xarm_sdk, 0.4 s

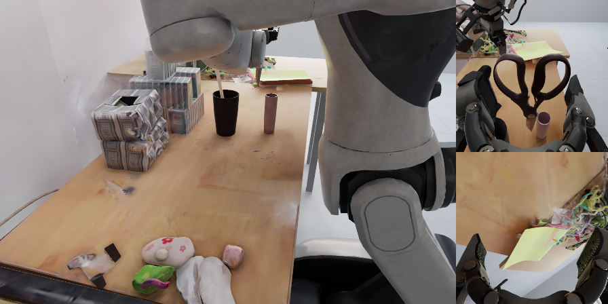R 376 -493 254, 26 -30 -92, 69 -61 39, 116. L 243 -218 341, -4 -100 1, -100 4 2, 83. Camera 132 714 484, 18 -85 -50, -98 -22 1
right.set_servo_cartesian([375.8, -492.9, 253.9, 157.0, 3.0, 47.6])
right.set_gripper_position(819)
left.set_servo_cartesian([243.0, -218.3, 341.5, 64.3, -88.5, 23.4])
left.set_gripper_position(586)

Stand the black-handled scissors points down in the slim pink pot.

right.set_servo_cartesian([375.8, -492.9, 253.8, 157.1, 3.0, 47.6])
right.set_gripper_position(821)
left.set_servo_cartesian([213.1, -260.6, 327.1, 77.2, -88.2, 10.7])
left.set_gripper_position(301)
